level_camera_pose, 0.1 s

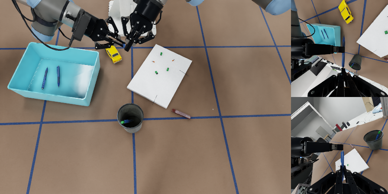R -65 575 483, 86 49 -16, -48 66 -58, 9. L -38 528 425, -48 66 -58, 86 49 -16, 3. Camera 802, 4 91 41, 100 -5 0
R484644371586549484452566442009 L491632356452566442586549484003

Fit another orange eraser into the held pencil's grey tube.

R484644371586549484452566442000 L490632357452566442586549484000
